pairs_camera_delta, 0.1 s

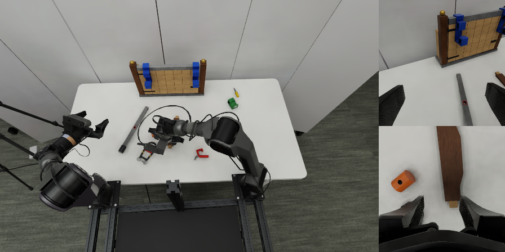R -107 62 963, -6 25 97, 95 32 -2, 54. L -387 -33 818, 34 -61 71, 93 32 -17, 100. Camera 936, 0 -47 -88

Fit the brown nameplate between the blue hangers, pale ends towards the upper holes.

R: position x=+14 y=+10 z=-4 rotation rx=+1.5 ry=+3.9 rz=-9.4 grip=+1 | L: position x=+0 y=+0 z=+0 rotation rx=+0.0 ry=+0.0 rz=+0.0
